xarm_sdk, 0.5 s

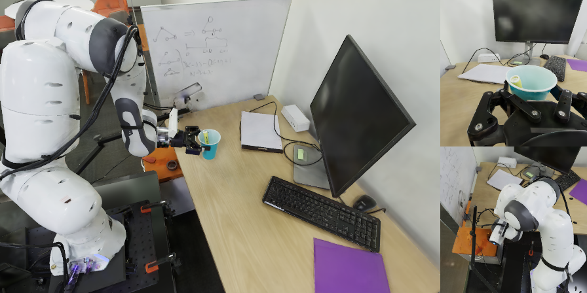R 448 271 145, 97 -19 -17, -19 -98 0, 88. Camera 265 -341 821, 24 62 -74, 95 -31 4
arm.set_servo_cartesian([447.6, 271.2, 145.2, 179.3, -80.2, -10.1])
arm.set_gripper_position(845)

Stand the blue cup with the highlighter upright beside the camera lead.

arm.set_servo_cartesian([452.6, 352.8, 131.0, 179.2, -79.8, 1.9])
